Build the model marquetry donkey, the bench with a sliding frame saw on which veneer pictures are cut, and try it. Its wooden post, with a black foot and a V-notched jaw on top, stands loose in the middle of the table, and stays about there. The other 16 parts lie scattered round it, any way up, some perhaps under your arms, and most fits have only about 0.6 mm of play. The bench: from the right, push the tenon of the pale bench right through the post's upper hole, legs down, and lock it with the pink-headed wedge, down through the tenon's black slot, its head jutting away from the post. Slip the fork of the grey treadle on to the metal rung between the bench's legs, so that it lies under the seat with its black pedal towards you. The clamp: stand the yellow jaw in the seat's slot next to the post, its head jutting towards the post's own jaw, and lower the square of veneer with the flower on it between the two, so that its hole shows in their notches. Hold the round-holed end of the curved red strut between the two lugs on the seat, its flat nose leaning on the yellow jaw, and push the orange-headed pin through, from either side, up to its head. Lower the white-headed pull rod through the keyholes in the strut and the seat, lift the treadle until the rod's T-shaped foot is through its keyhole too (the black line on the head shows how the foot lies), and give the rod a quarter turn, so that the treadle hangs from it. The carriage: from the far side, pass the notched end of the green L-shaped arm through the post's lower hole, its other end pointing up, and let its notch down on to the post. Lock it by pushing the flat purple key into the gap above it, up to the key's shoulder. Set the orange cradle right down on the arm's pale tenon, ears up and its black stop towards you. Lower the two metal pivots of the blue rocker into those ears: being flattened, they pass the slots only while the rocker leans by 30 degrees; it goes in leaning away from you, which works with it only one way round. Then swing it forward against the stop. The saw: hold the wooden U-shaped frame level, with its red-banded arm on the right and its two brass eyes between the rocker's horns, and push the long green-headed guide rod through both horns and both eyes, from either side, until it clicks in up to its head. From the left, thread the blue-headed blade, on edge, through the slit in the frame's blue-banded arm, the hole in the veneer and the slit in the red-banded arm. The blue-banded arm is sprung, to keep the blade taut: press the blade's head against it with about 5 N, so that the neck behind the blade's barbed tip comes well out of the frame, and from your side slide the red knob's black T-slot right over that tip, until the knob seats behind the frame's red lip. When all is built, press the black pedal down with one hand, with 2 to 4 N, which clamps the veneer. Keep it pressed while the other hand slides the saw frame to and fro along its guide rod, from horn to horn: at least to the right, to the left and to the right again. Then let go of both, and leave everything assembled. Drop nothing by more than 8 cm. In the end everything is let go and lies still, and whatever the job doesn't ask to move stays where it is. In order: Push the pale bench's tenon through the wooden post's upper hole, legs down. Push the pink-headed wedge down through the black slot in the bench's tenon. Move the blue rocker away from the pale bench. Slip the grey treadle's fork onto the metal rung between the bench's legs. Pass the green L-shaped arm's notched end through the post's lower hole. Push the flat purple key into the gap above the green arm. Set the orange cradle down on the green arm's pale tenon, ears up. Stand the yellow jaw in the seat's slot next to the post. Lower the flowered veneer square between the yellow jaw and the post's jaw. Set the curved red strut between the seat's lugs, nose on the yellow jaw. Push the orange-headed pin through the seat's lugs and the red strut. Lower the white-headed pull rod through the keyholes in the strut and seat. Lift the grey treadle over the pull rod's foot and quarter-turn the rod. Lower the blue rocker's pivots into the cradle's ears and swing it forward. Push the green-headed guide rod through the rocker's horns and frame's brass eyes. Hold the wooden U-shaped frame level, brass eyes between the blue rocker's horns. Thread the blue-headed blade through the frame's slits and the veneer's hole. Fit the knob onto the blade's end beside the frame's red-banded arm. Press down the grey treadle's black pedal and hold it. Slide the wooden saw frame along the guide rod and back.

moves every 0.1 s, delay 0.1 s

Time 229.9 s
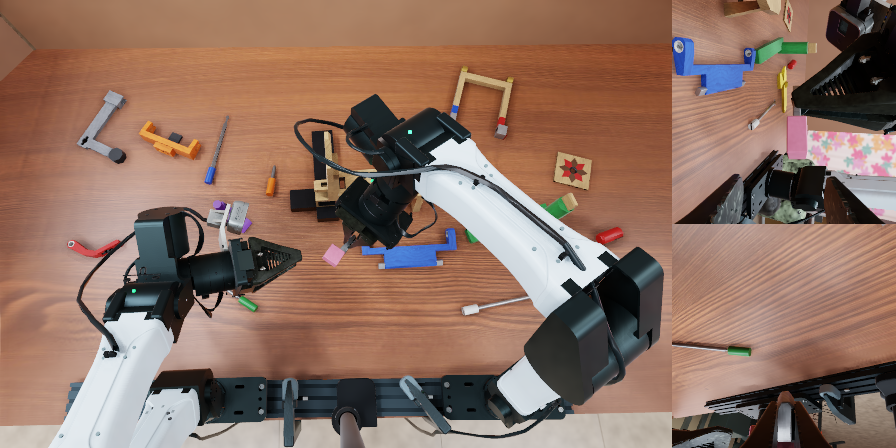C572 R506660295461589476577517439008 L487657287594528521528404501041

L513499496494502496500
L509499496494502497500
L506499497495501498500
L504498498
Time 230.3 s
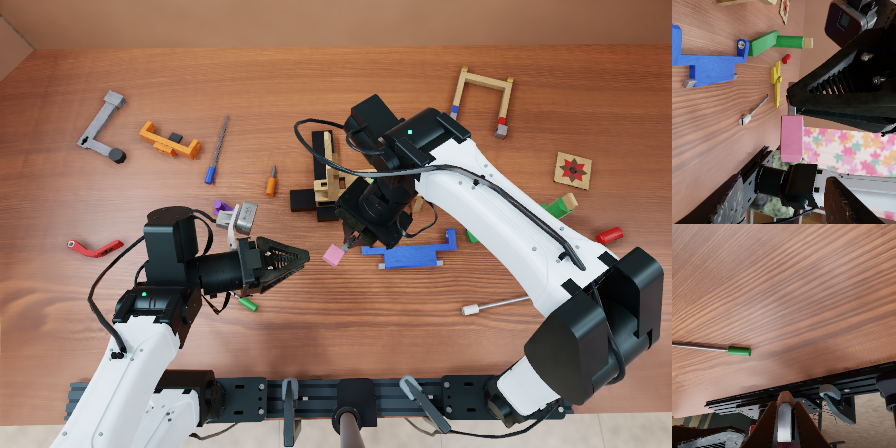C572 R506660295461589476577517439008 L489657286595526519526404505041

L504498498
L504498498
L504498498
L502498498
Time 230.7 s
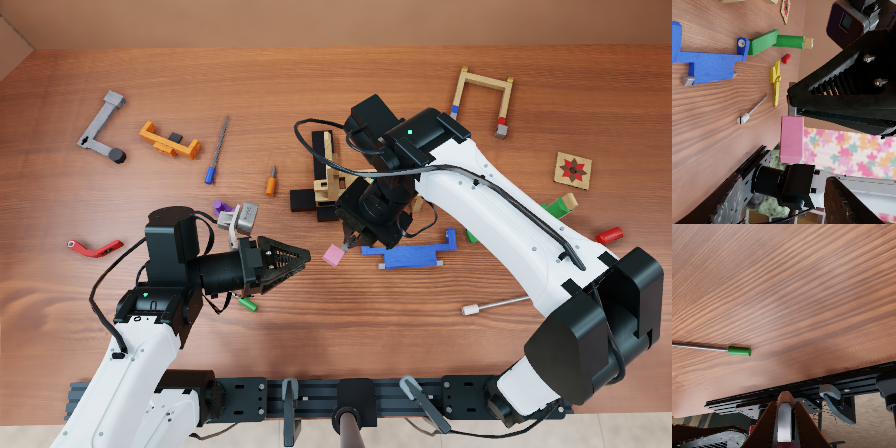C572 R506660295461589476577517439008 L490657286595526518526404506041

L501498498
L501498499
hold
hold
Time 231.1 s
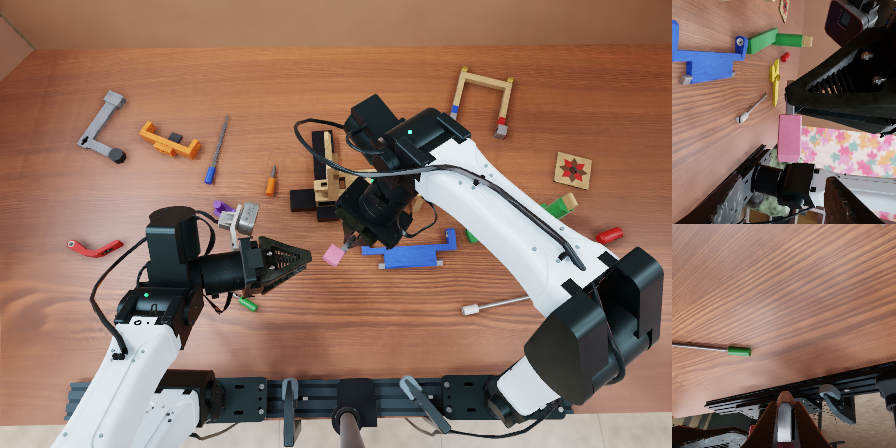C572 R506660295461589476577517439008 L490657286595526518526403506041

hold
L505500500
L510501501501501499500
L512503502499500498500
L512506502496498499500
L512509504493497500500
